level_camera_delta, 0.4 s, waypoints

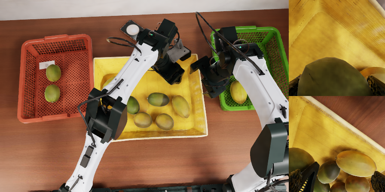R 180 758 329, -30 95 11, 53 26 -81, 80. L 92 806 376, 40 92 -4, 59 -29 -75, 65. Camera 898, -1 94 35, 100 1 0

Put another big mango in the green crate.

R448499483501501501501 L439461499496483493495
